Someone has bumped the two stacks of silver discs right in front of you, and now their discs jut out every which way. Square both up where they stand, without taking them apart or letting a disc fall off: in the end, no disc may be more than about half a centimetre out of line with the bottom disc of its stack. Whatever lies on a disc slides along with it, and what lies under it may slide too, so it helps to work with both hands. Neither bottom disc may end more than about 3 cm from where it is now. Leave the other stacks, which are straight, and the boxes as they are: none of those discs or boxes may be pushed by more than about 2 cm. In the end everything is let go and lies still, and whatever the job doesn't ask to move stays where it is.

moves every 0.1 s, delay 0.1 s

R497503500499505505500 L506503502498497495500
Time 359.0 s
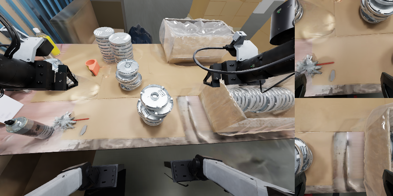C557 R566560313499588548600498506098 L430558305500587550600499502099

R494506499497509509500 L512507503496494491500
R488510498494518517500 L523510506493488483500
R482513498492524524500 L533511509491483476500
R477515499490529528500 L539511511488479472500
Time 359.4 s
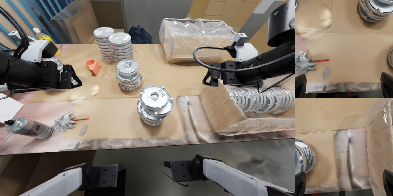C557 R565562313496590544599508492098 L435563306506590543599488511099

R475515498488532530500 L541508512487476472500
R474515498486533530500 L542505512486474473500
R475515498485534530500 L542505511485473474500
R474516498484535529500 L542507509483472476500
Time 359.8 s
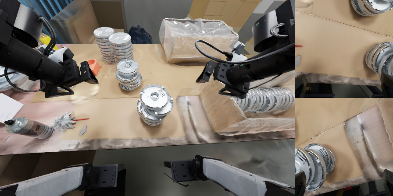C557 R559567312485592535586530459098 L447568309520594529588470537099

R474516497483535528500 L542509508481472478500
R474515496481535526500 L542508508479471480500
R475514497479535525500 L542507508479471481500
R475513497478535524500 L542505509478470483500
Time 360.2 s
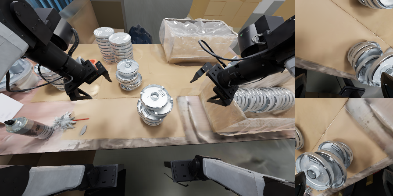C557 R552573311473593526558537428098 L459574311531594514569467565099

R475512496477535523500 L543504508477470485500
R476509495476535522500 L544503509476469487500
R476508495475535520500 L544503509476469488500
R477509496475532518500 L541505508476470490500
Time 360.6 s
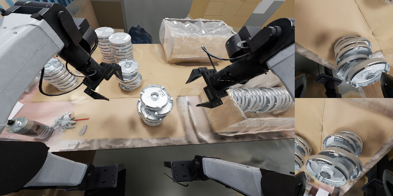C557 R547576310463591516523526406098 L472578314539592502544480587099

R478511496475529516500 L539506506477472492500
R481513496478525513500 L533509504480477493500
R483514496480521511500 L529511503483480495500
R487513496485515508500 L520510501488486496500
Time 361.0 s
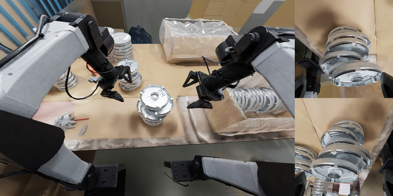C557 R542581309455589507496506400098 L482582315544589492522498597099

R490513497489510506500 L514511499491491497500
R492508499494505505500 L509508498494495498500
R493504501497503504500 L508505499496497498500
R495497503501502503500 L506498501499498497500
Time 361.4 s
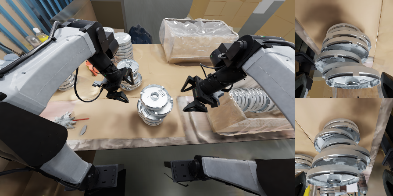C557 R541584307453588502488496401098 L484585315545589490515503599099

R497493505503502503500 L505493502501498497500
R497493504503501502500 L505493502502499497500
R497493504503501502500 L504493502502499497500
R497493504503501502500 L504493502502499497500
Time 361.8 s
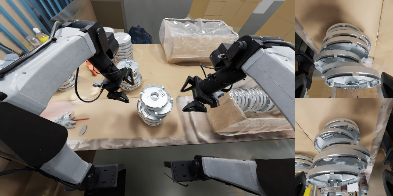C557 R540584307452588503487496401098 L484585315546588490515503599099

R497493504503501502500 L504493501501499497500
R497493504503501502500 L504493501501499497500
R497493504503501502500 L504493501501499497500
R497493504504501502500 L504493501501499497500
R497493504504500502500 L504493501501499497500
R497493503503500502500 L504494502
R497493502503500502500 L503494502
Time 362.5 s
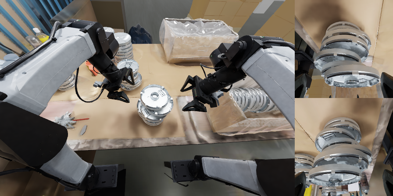C557 R540584308452588503487496401098 L485584315547588490514504599099

R497493502503500502500 L502495502
R498494502503500502500 L501495502
R498494502503500501500 L501496502
R498494502 L501496502
R498494502 L500496502
R498494502503500501500 L500496502
R498494502 L501496502
R498494502 L501496502
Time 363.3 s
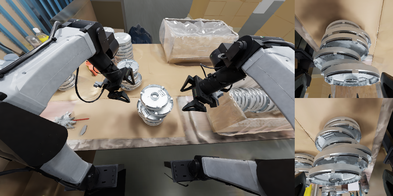C557 R540583308452587504487497401098 L485584315548587490514504599099

R498495502 L501496502
R499496502 L501496502
R499497502 L501496502
R499497502 L500496502
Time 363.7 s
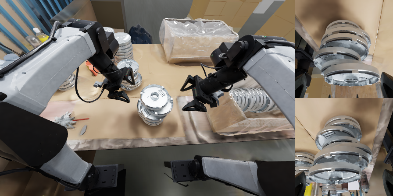C557 R540583308451587505486498401098 L485584315548587490514503599099

R499497502 L500497501
R499497502 L500498501
R499497502
R499497502 L500498500
R499498501
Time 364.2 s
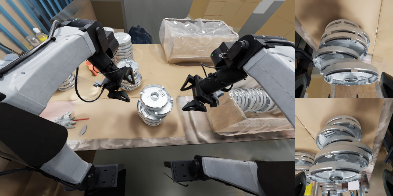C557 R540583308451587505486498401098 L485583316548587491514503599099

L500498501
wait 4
R501510507499504499500 L506509505501497501500
R502520514499508498500 L512519509501494503500
R502531515497512497500 L515529507498492505500
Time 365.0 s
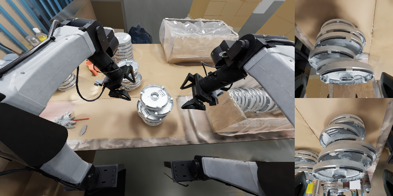C557 R540582313451587512484505401098 L487584320549587497512497599099

R503540511492514496500 L515534503495491507500
R501536504491511496500 L512531500495492507500
R499532500491508496500 L510528497494494507500
R500526496491505496500 L504523494494496506500
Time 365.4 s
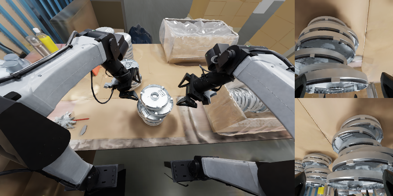C557 R538589317453587517475505403098 L494590322548588500506497600099

R503521495491503496500 L500519495495497505500
R505518495492502497500 L497518496495498505500
R505518495493501497500 L497516496496499505500
R505516495494501497500 L497515496496500504500
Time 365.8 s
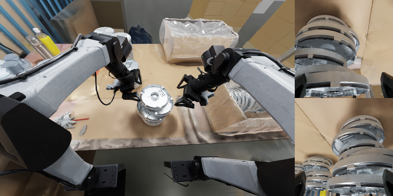C557 R538591318454587516473503404098 L494591322547588500503498600099

R505516495494501497500 L497515496496500504500
R505516494494501497500 L497515496497500504500
R504516494494501497500 L497515496497501504500
R505516494494501497500 L497515495496501504500
R505516494494501497500 L497515495496501504500
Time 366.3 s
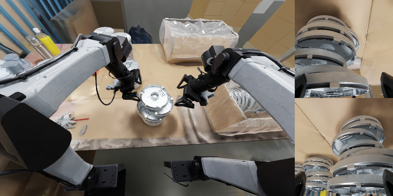C557 R538591318454588516472503404098 L494591322547588500503498600099

R504516494494500497500 L497515495496501504500
R504516494494500497500 L497515495496501504500
R504516495494500497500 L497514495496501504500
R504516495494501497500 L497515495496501504500
R505516495494501497500 L497514495496501504500
R505516494494500497500 L498514495496501504500
R505516494494500497500 L498514495497501504500
R504516495494500497500 L498513495496501503500
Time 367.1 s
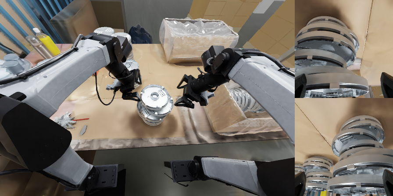C557 R538591318455588516472503404098 L494592322546589500503498600099

R505516495494500497500 L498513495496500503500
R505516495494500497500 L498512496497500503500
R505516495494500497500 L498512496497500503500
R504516495494500497500 L498511496497500503500
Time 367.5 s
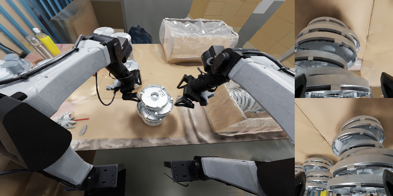C557 R538591318455588516472503404098 L494592321546589500503499600099

R504516495494500497500 L498511497497500503500
R504514494495500498500 L498511497497500503500
R503512494496500498500 L498510497497500503500
R503512494496500498500 L498511497497500503500
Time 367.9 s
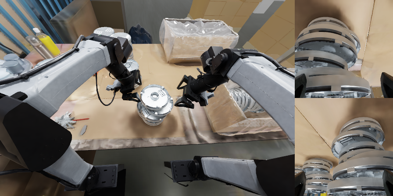C557 R538592317455588514472502404098 L494592321546589500503499600099

R503510495496500498500 L498510497497501503500
R503510496496500498500 L498511497497500503500
R503510496496500498500 L498510497497500503500
R503509496496500498500 L498510497497500503500
R503509496496500498500 L498510497497501503500
R503509496497500498500 L498510497497501503500
R503509496497500498500 L498510497497500503500
R503509496496500498500 L498510497498500503500
R499509494496500495500 L501510494498500506500
R494509492495500493500 L505510491498499509500
R491509491495499493500 L508509489498500508500
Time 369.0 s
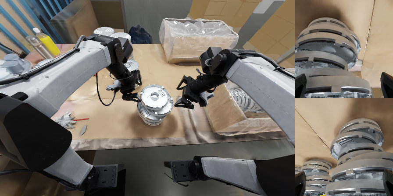C557 R536593317457589513474501404098 L495593321544590499503499600099

R492507492496499495500 L507508490498501506500
R494506493497498496500 L506507491498502504500
R493506493497497497500 L507506490498503503500
R490506492497495498500 L508506490498503503500
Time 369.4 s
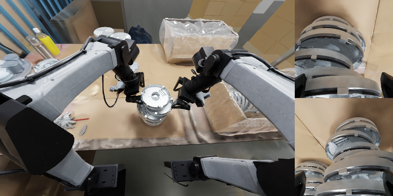C557 R533593315459591511476501403098 L498593318541591498506499600099

R489506491497495498500 L508506489498503503500
R489506491497495498500 L508505490498503503500
R489506491497495498500 L509505489498504502500
R490505493497496500500 L510504490498504500500
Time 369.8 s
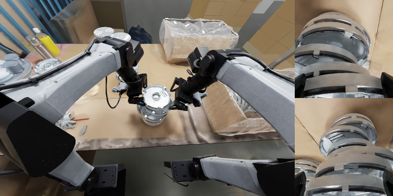C557 R529593314459591508482501402098 L501594316540592497509499600099

R491504495498497501500 L511502490497503498500
R489503496498497503500 L513501489497504497500
R487502496498497504500 L516500489497504496500
R489502496498498504500 L515500490497504496500
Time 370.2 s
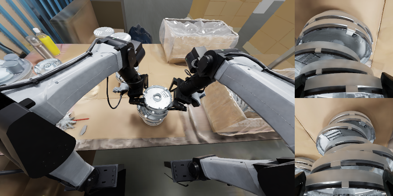C557 R528593313459591508483501401098 L502593316540592497510500600099

R491503496497498504500 L513501491497504496500
R493503497497499504489 L511500492497503496489
R496503499497500504489 L509500494497502496489
R498503499497501504480 L508500495497501496479
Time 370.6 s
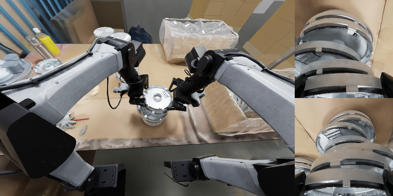C557 R528593313460591508483501402092 L501594316539592497509500600094

R498502501498501505484 L508500496497501495483
R497502501498501505479 L509499496497501494478
R495502501498500505486 L511500496497502493485
R494502501498500506482 L511499495497502493481
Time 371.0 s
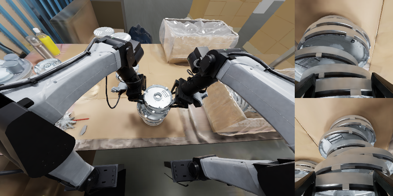C557 R531593313461592509479501402067 L499594317537593498507499600067

R494502501498500506487 L511499494496502493487
R493502501498500506482 L511499494496502493482
R493502500498499506487 L512499493496503493488
R492502500498499507483 L512499493496503493483
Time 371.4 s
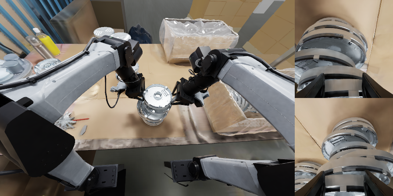C557 R533593314462592510477501403045 L498594318537593499505499600045

R491502499498499507488 L512499493496503493487
R490502498498499507494 L513499493496503492493
R490502498498499507500 L514499492496503492500
R494503498497499505500 L509501494496502495500
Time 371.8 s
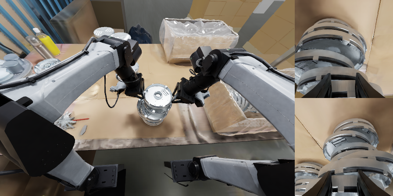C557 R533593314462592510477501403033 L498594318537593499505499600033

R498505498497500503500 L504503495497502497500
R506505500497503502500 L492502502497498497500
R514506502497505501500 L480502508497494498500
R510514498498503503540 L477510507498494496540
R504522494499499505540 L475518505498495495540
R496523488498496505540 L486518496498500495540
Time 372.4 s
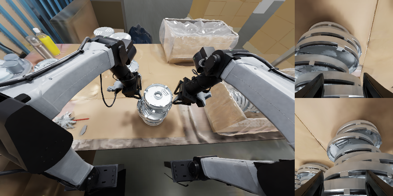C557 R535596316460591512473501404072 L493597321540592500498501600071

R491517485498493505526 L497509491500503495527
R493508490500495503515 L502500492502504496516
R496504493501496502500 L500496493502503497500
R497503495500497501500 L501497496501503498500
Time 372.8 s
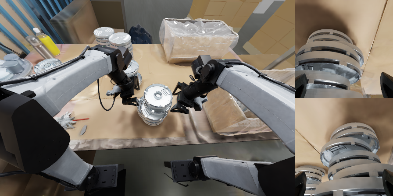C557 R534599314457590510476499403097 L492600320543590498499502600097

R497504496499497501500 L502500497501503499500
R497504496499497501500 L502500497
R498504496 L501500498
R498504496 L500500498
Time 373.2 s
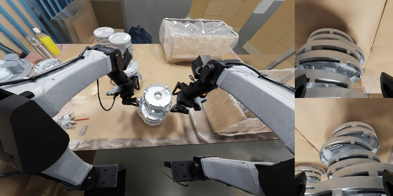C557 R533599313457590510477499403097 L492600320543590498500502600097

R499504496
R499504496
R499504496 L499500498
R499504496
R499504496 L500500498
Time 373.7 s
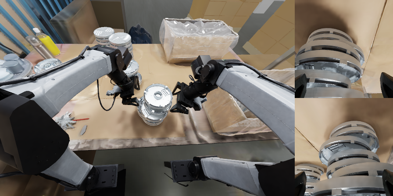C557 R533599313456589510478500402097 L492600320543590498500502600097

R499504496 L500501498
R500504496 L499501498
R500504497 L499501498
R500503498 L499501497
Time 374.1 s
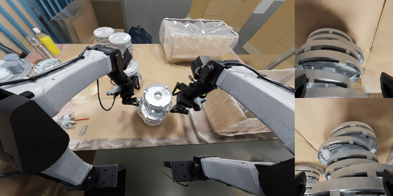C557 R533600313456589509479499402097 L492600320543590499500501600097

R500502499 L500501497
R500502499 L500501497
R500502499 L499501497
R500502499 L499501497
R500502499 L499501497
R500502499 L499501497
R500502499 L499501497
L500500498
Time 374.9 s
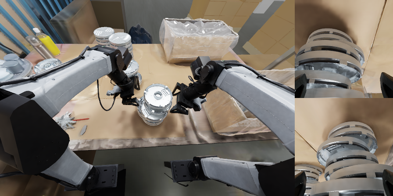C557 R533600313456589508479499402097 L492601320543590498501502600097

L500498499
L500498499
L500498499
R499500499 L503498498500502499500
R497500499500499499500 L507498496500504497500
R496500498 L510498495500505498500
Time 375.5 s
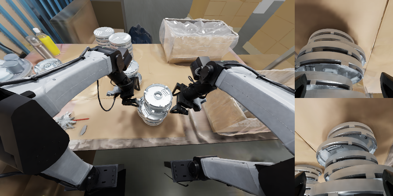C557 R533600312456589508480499402097 L492601319544590497502502600097

R496500498500498499500 L512498493500505498500
R497500499 L513499492500505499500
R496500499500499499500 L513499492500505500500
R496500499500498499500 L513499491500504500500
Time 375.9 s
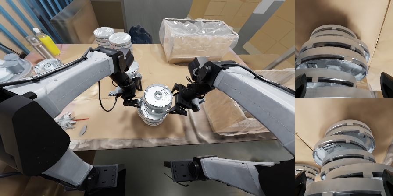C557 R531600311456589507482499402097 L495601318545589496507501600097

R496500499 L515499490499504500500
R495499498 L517499488499505499500
R493499498500498500500 L520498487498505498500
R492499497 L523497485498505496500
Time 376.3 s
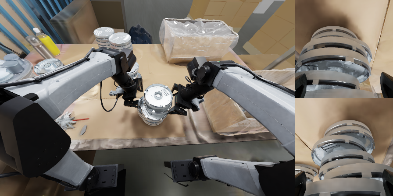C557 R531601311457590506484499401097 L495601317541591496510499599097

R491498497500497501500 L526496483497506495500
R486496497500497504500 L529494482496505492500
R482493498500497507500 L532491482495505490500
R478491498499497510500 L535489482494505487500
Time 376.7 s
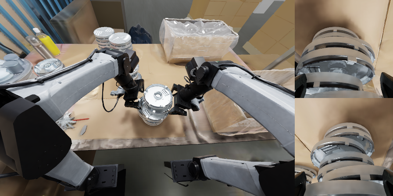C557 R531601311460591506486501401097 L496602316539592496513498599098

R475489498499497512500 L539487480494506485500
R475489498499497512500 L539487481493505485500
R475489498499498512500 L538487481493504485500
R478489499499499512490 L535487483493503485490
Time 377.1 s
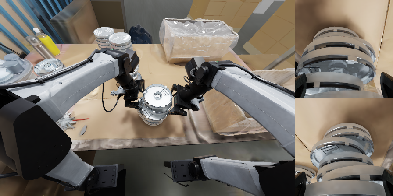C557 R531601311460591506487501401098 L496602316539592496515498599098

R481489500499500512490 L533487484493502485490
R483489501499502512483 L531487486493501485483
R484489502499503513487 L529487488493501485488
R485489503499503513483 L528487489493500486483
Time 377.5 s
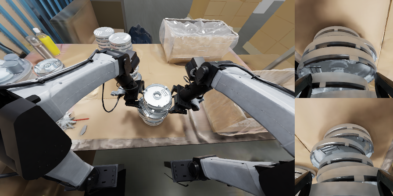C557 R531601311460591506487501401077 L497602316539592496515498599078

R486488503499503512488 L526487491494499486488
R486488503499503512483 L524487492494499487483
R486488503499503512488 L522488493494499487488
R486489503499503512483 L520488494494499487483
